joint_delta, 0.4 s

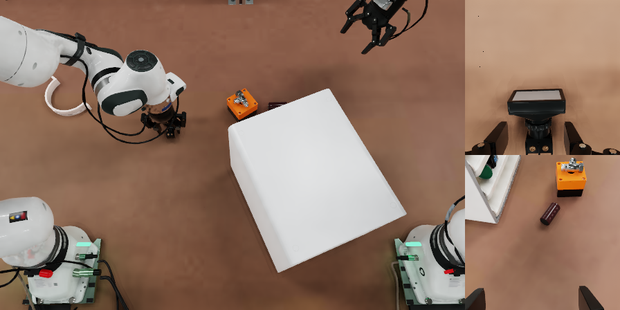R joints 4 26 4 -96 30 103 -127, 576 -323 207, -32 48 -82, 84 55 0, 89. L joints 13 26 -45 -138 38 150 -64, 386 248 26, -1 0 -100, 2 -100 0, 58. Camera -112 18 1019, 38 2 -93, 0 -100 -2

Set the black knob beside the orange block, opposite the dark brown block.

R500500500500500500500501 L478506520504520511469499
